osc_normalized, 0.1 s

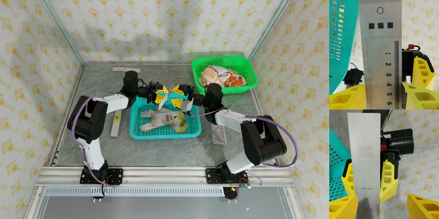R 326 -46 219, 23 97 -3, 37 -6 93, 53. L 351 -6 189, -11 -99 -7, 38 -11 92, 34. Camera -112 3 855, 50 -1 -87, 0 -100 0

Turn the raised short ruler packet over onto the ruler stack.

[0.002, -0.026, -0.003, 0.055, 0.100, -0.031, -0.99, 0.000, 0.043, 0.002, 0.098, -0.055, 0.008, 0.37]
